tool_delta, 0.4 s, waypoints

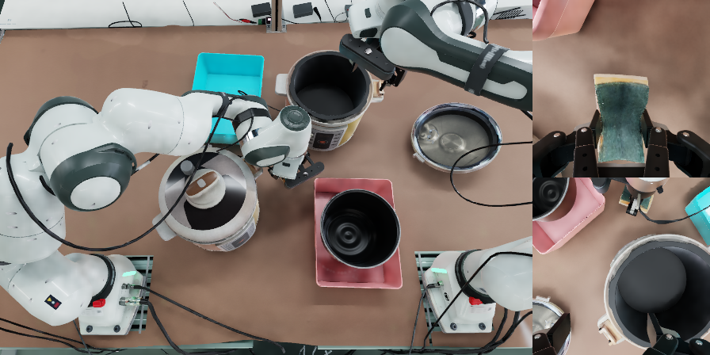R 240 675 492, 0 100 0, -76 0 65, 83. L 53 994 362, 0 100 -2, -86 -1 -50, 45. Camera 1047, -2 94 33, 100 2 0

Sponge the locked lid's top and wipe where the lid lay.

R500500500500500500501 L503487530501499500530
